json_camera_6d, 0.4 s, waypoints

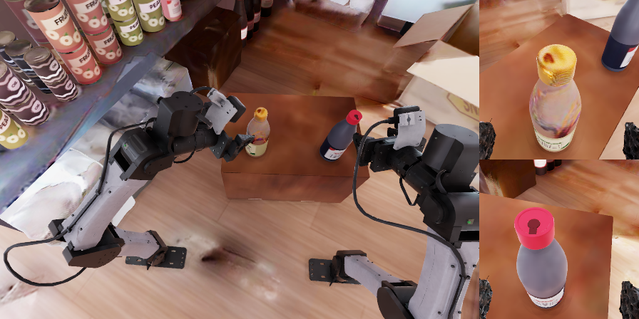R 308 -55 607, -17 -54 82, 98 -16 10, 83. L 0 -78 630, 72 -25 64, 58 73 -37, 83. Camera 975, 1 -48 -88
{"right": {"position": [0.308, -0.055, 0.607], "rotation": [-0.071, -0.824, -0.562, 0.982, -0.155, 0.103], "gripper": 0.083}, "left": {"position": [0.000, -0.078, 0.630], "rotation": [0.374, -0.640, -0.671, 0.579, 0.726, -0.370], "gripper": 0.083}}

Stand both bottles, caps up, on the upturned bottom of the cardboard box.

{"right": {"position": [0.299, -0.063, 0.586], "rotation": [-0.087, -0.767, -0.636, 0.969, -0.213, 0.124], "gripper": 0.084}, "left": {"position": [-0.006, -0.088, 0.613], "rotation": [0.335, -0.612, -0.716, 0.585, 0.731, -0.351], "gripper": 0.084}}
